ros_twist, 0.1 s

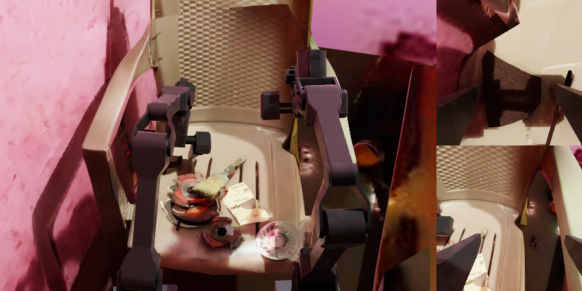R 356 -178 285, 75 -1 -66, -1 -100 1, 86. L 472 123 23, 17 12 -98, 3 -99 -12, 79. Camera -628 45 1084, 73 -3 -68, -4 -100 0

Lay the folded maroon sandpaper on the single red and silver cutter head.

right_twist: {linear: {x: 0.000, y: 0.000, z: 0.000}, angular: {x: 0.00, y: 0.00, z: 0.00}}
right_gripper: {position: 0.086}
left_twist: {linear: {x: -0.002, y: 0.019, z: -0.001}, angular: {x: 0.00, y: 0.01, z: -0.07}}
left_gripper: {position: 0.071}
